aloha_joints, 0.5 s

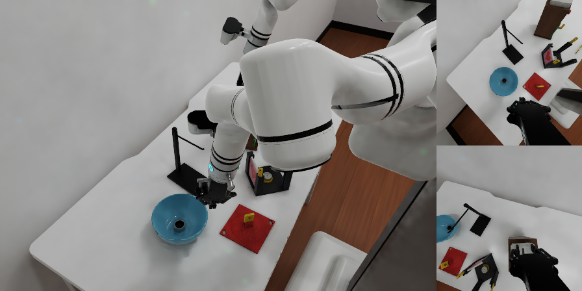R joints 72 83 34 65 80 -61 -147, 461 -120 209, 25 9 -96, 35 -94 1, 39. L joints -38 -49 149 110 -72 -48 -6, 295 295 186, 20 -7 -98, -73 -68 -10, 3. Camera 53 686 799, 37 -63 -68, -85 -52 1
[-0.664, -0.852, 2.605, 1.928, -1.254, -0.831, -0.110, 0.05, 1.264, 1.443, 0.587, 1.136, 1.404, -1.066, -2.565, 0.64]

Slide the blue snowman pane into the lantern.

[-0.664, -0.852, 2.605, 1.928, -1.254, -0.831, -0.110, 0.05, 1.284, 1.551, 0.596, 0.922, 1.428, -1.025, -2.688, 0.64]
